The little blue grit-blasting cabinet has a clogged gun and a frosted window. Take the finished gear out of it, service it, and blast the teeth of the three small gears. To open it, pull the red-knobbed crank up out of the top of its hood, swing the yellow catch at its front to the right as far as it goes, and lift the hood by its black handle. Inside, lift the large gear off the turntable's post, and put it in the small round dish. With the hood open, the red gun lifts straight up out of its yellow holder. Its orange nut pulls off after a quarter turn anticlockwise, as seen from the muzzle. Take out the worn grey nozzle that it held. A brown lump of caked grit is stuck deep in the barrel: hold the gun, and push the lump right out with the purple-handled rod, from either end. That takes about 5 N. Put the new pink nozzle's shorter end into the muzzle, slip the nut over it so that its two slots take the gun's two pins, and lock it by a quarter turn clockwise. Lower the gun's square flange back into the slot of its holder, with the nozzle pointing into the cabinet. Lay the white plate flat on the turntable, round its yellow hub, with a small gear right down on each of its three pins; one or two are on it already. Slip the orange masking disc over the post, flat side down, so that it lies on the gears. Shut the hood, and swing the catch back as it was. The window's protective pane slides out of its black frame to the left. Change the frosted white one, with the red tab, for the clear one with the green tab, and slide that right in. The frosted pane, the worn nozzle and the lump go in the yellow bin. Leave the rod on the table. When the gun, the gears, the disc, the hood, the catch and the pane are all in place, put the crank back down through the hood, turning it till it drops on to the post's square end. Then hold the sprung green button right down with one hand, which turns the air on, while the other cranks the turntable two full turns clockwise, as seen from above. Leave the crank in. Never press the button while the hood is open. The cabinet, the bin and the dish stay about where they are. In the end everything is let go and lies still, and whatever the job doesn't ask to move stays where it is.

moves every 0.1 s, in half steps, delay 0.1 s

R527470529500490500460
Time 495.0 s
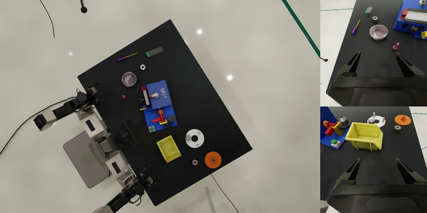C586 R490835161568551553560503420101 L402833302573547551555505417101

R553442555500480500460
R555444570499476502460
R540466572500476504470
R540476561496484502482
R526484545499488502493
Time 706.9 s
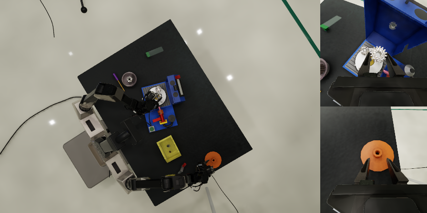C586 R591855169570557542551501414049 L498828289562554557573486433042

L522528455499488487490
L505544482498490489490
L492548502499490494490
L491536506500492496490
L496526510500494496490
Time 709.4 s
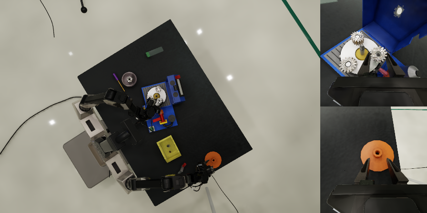C586 R591855169570557542551501414050 L499844284560549563578478442042

hold
L500504500
L502510501
L501514503
L499518502
L498516499
L499514497
L501512498
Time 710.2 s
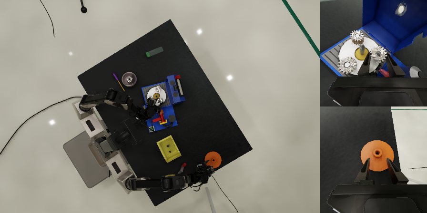C586 R591855169570557542551501414050 L499846284561549563578477442042

L503508499
L503508499
L506510499
L507510500
L507510500
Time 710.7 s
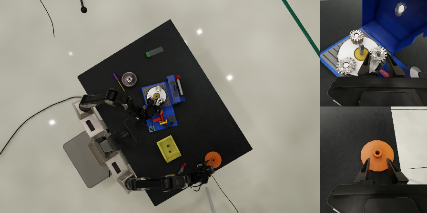C586 R591855169570557542551501414050 L500846284561548563578476442042

L506510499
L506510499
L504512498500500507490
L503512499500500512490
L503510499499500516490
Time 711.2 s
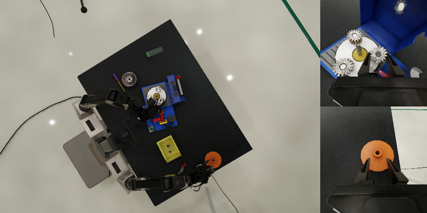C586 R591855169570557542551501414050 L501847284560550563579479442042

L503510499500502519490
L504510500501502524490
L504510500500500526490
L504510500500500526490
L504510500500500526490
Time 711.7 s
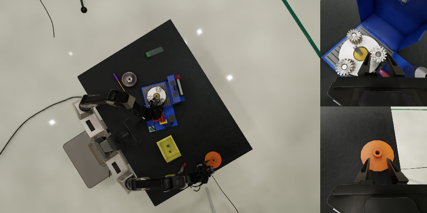C586 R591855169570557542551501414050 L502849284550560562581493441042

L504506500501500517490
L504504500501500506490
hold
hold
hold
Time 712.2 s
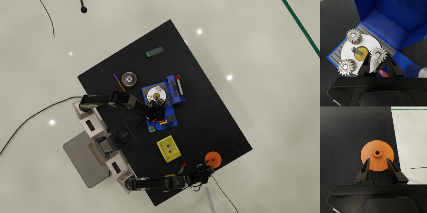C586 R591855169570557542551501414050 L502850284545565562581500441042

hold
L500506500
L500512500
L498514499
L498516499
L497516501
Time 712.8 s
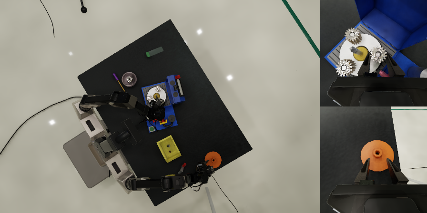C586 R591855169570557542551501414050 L502851284545564562581499442042

L497514501
L497510501
L497504501
L498504499
hold
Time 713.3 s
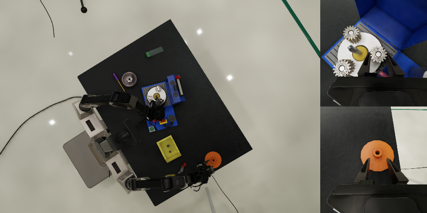C586 R591855169570557542551501414050 L502853284545564562581499442042

L497504501
L497504501
hold
L498502499500500500514
L500502500500500500512
L500502500499500502510
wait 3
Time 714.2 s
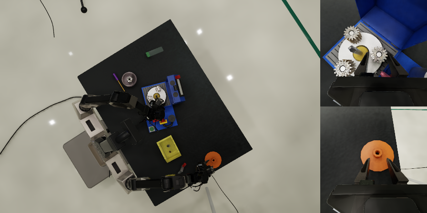C586 R591855169570557542551501414050 L502853284545564562581500442053

hold
hold
hold
hold
R515512507 L494484494
R526522512 L491470487
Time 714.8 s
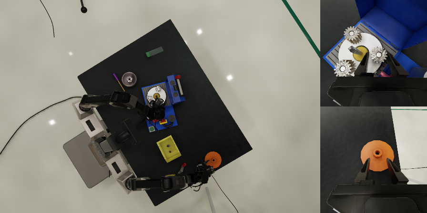C586 R591855170571557542551501414050 L502853285544565562581500442053

R528528513 L492464486
R519532512 L495464485
R515524510 L495472490
R511520509 L496478491
R509516508 L498482492
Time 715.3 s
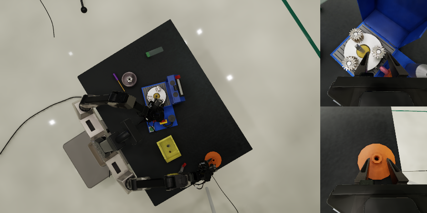C586 R597858172571556542551500414050 L500847282544565562581500442053

R509516508 L498482492
R510514506 L496482491
R509516508 L496482491
R506512506 L497486493
R502510504 L500492496
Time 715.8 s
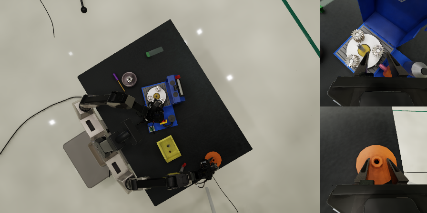C586 R599861173571556542551500414050 L499844281544565562581500442053

R499506502 L499496497
R499504502
R499504502
R499504502
hold
R499502502499500502460
R500502500499500502460
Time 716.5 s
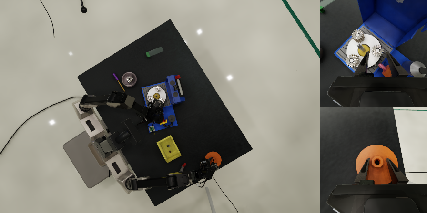C586 R599862173571557542551501414043 L499843281545565562581500442053

R500500500498500499464
R500498500498500499472
R500500500500500500472
R500498500500500500472
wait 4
R500488500 L472490499500506500500
R500476500 L443482500499510502500
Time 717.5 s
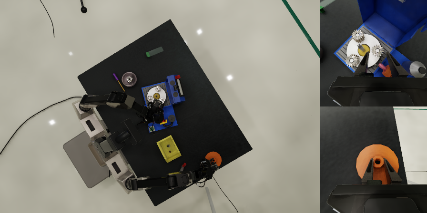C586 R599862173570557542551501414030 L499843281545565562581499442053

R500472500 L432474502499512502500
R483456513501496498490 L436468512497510501500
R463444524500494496490 L437470517497508501500
R452438531500492496490 L438470520497508501500
R445444539500490496490 L442470525497508501500
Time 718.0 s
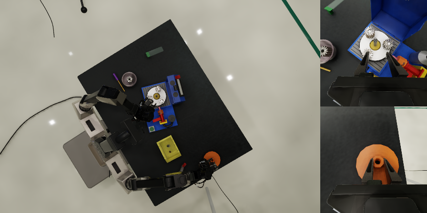C586 R594856176569559543552501415030 L484838282548566558577500436053

R442452539500490496490 L443468530497508501500
R438460542501490498490 L445468534497506501500
R459470528499494497490 L462476526
R457468527499494497490 L466478528500502500500
R448468531499492497490 L460478534500504500500
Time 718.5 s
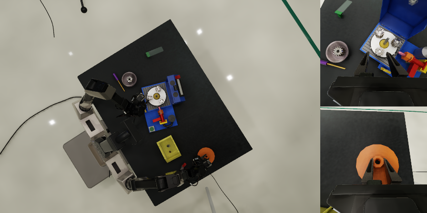C586 R582848184566558547558501418030 L473831288551567554573499432053

R437464540501490498490 L451476540499504502500
R457468530502492497490 L465476533
R457468527500492496490 L465478533500502500500
R448470531499492497490 L459478535
R435464539501490498490 L450474542500504500500
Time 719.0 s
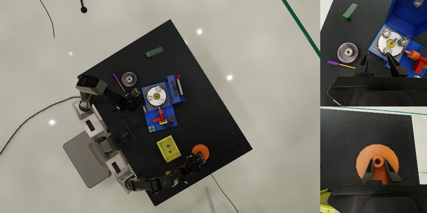C586 R570843191563558551562501422030 L464827295552567553571500430053

R457468527501492498490 L465478533
R457470527501494498490 L465478533
R448470531499492497490 L459478535499502502500
R435466539501488498490 L450474542
R457468527502492497490 L465478533498502499500
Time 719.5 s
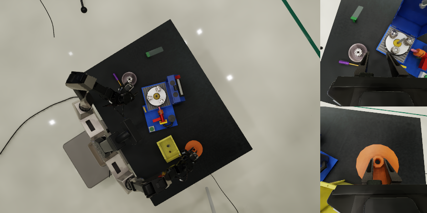C586 R557838198560559555567501426030 L455821303553568551569501427053

R457470527501494498490 L482488517
R446472530500494500490 L494498506
R433466538501490498490 L497504501
R455470526502492497490 L497504501
R457470527502490497490 L497504501
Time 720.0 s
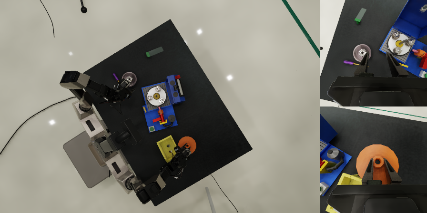C586 R545832206557558558571501430030 L451819306554567550569499427053

R449472529501492498490 L500504500
R435468539502490501490
R455474526503492499490
R458476533503492499490
R454476539501492498490
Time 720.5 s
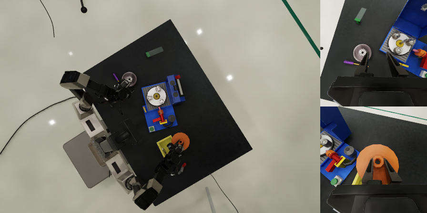C586 R534827213553558561575501434030 L451819306554568550568499427053

R441474553503486499490
R463478536503490499490
R466484542503492499490
R464488553501492498490
R453492567503486499490
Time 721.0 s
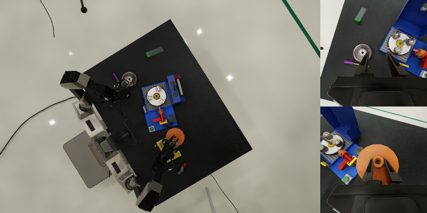C586 R523823222549558565580500440030 L451819306554568550568500427053

R470498547500490500490
R475500551500492500490
R475502562500492500490
R466504576501488498490
R476508553500492500490
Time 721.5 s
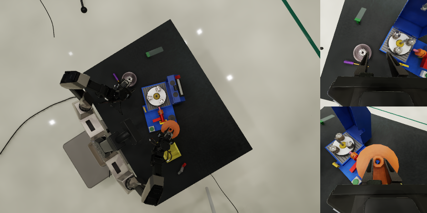C586 R516822235544558569584501446030 L451819306554568550568500427053

R479508553500492500490
R478506562500492500490
R472506575500490500490
R478512554500492500490
R478512554500490500490
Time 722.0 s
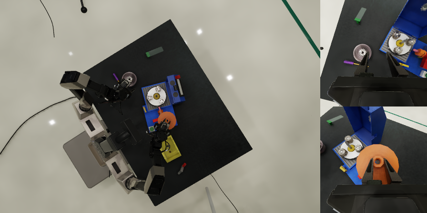C586 R510824249539558572588501452030 L451819306554568550568500427053

R475508562500490500490
R469504575500490500490
R476508553498492499490
R477512552498492499490
R476510561500490500490
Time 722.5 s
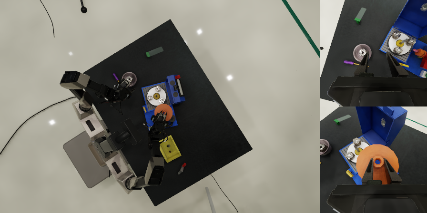C586 R504825262534558574591501458030 L451819306554568550568500427053

R472506575502488501490
R478510554500492500490
R476512553498492499490
R472510563498490499490
R470504573503490499490
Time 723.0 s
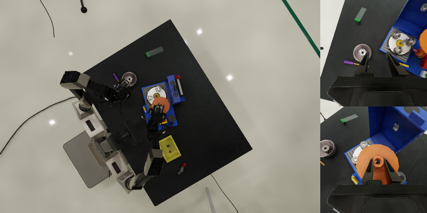C586 R499828274528559576594500465030 L451819306554568550568500427053

R476508553502492501490
R478518543499492502490
R483520539498494499490
R485514538501494498490
R485512531
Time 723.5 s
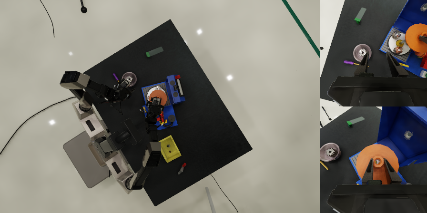C586 R494830288524558578596500471030 L451819306554568550568500427053

R487512525
R489506521500496500490
R491506518
R493504515
R496506510
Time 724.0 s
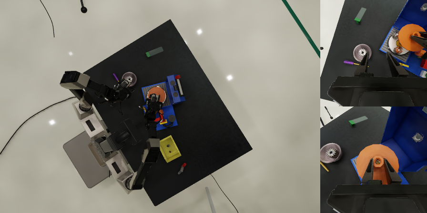C586 R492833292522559578596500473030 L451819306554568550568500427053

R497510505
R499510502
R502504501
hold
hold
